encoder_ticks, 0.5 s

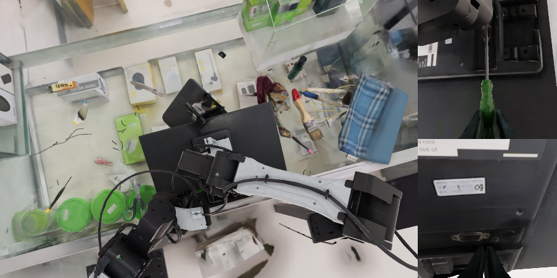R joints 60 114 84 -65 2 57, 184 -11 58, 0 -9 -100, 5 -99 9, 4. L joints -49 52 23 -18 5 45, 162 100 91, 38 -57 -73, -90 -4 -43, 10. Camera 154 48 842, 18 -4 -98, -22 -98 0
2726,3341,3004,1310,2075,2692,4,1491,2637,2309,1839,2106,2559,10

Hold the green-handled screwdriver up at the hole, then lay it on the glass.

2704,3352,3047,1281,2072,2669,0,1491,2637,2309,1839,2106,2559,0
